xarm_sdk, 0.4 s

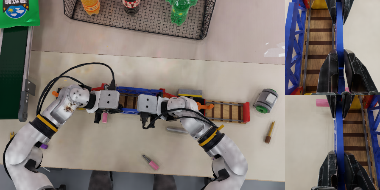R 297 -16 60, 4 69 -72, 100 -6 0, 8. L 301 46 70, -4 -72 -69, -100 6 0, 8. Camera 139 -29 850, 26 1 -97, 3 -100 0
right.set_servo_cartesian([297.4, -15.8, 59.5, -179.7, -43.9, 86.5])
right.set_gripper_position(83)
left.set_servo_cartesian([301.0, 45.9, 69.7, 179.7, -46.3, -93.1])
left.set_gripper_position(83)

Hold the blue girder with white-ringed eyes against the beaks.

right.set_servo_cartesian([297.3, -15.9, 60.1, -179.7, -43.9, 86.5])
right.set_gripper_position(218)
left.set_servo_cartesian([300.3, 46.8, 66.6, 178.9, -45.9, -92.5])
left.set_gripper_position(0)
